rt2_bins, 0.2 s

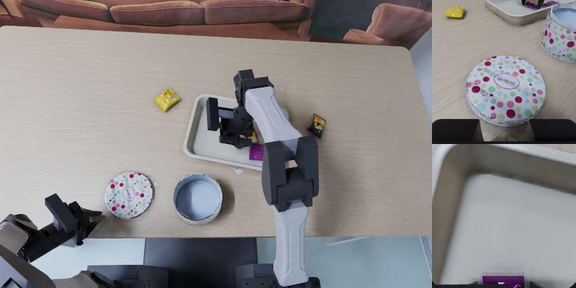R 440 -131 18, -5 33 -94, 100 5 -3, 66. L 195 273 17, 60 -63 -49, -72 -70 1, 12. Camera 51 -35 838, 41 -2 -91, -1 -100 2

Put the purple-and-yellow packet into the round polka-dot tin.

0 128 128 128 128 128 128 27 128 128 128 128 128 128 214
